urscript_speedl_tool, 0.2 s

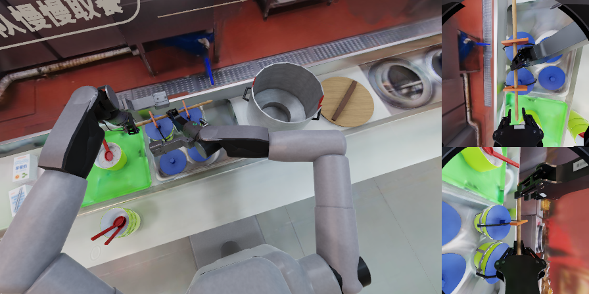R -191 695 378, -60 47 64, -18 -87 47, 9. L -310 677 328, -9 96 26, 35 27 -90, 30. Camera 845, 0 94 34, 100 0 0

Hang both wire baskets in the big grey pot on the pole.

speedl(in_tool([0.006, 0.030, -0.014, 0.00, 0.00, 0.00]), a=5) # right
rq_move(255) # right
speedl(in_tool([-0.017, -0.009, -0.056, 0.00, 0.00, 0.00]), a=5) # left
rq_move(145) # left
